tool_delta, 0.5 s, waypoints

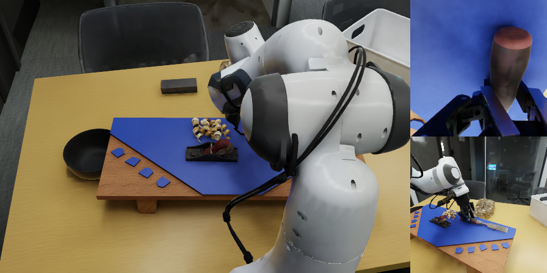R 189 801 833, 34 94 5, -13 0 99, 34. Camera 920, 0 71 71, 100 0 0

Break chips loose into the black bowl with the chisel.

R495493454497499488466
